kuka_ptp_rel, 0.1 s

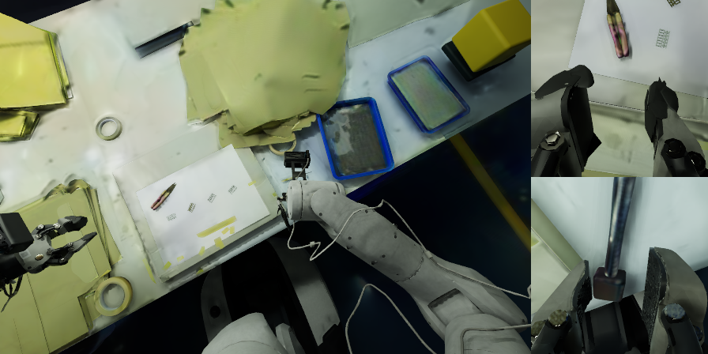R joints -86 -48 67 -116 -59 57 86, 296 -272 66, 13 -6 -99, -38 -92 0, 33. L joints 62 -27 -52 -89 49 -53 -6, 411 248 194, 25 -77 -58, -95 -31 0, 31. Camera 275 -160 713, 17 -7 -98, -38 -93 0

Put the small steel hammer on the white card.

R: PTP_REL {A1 -0.33, A2 -0.90, A3 0.19, A4 1.01, A5 0.38, A6 0.00, A7 -1.31}
R: GRIP(32.6)
L: GRIP(31.2)
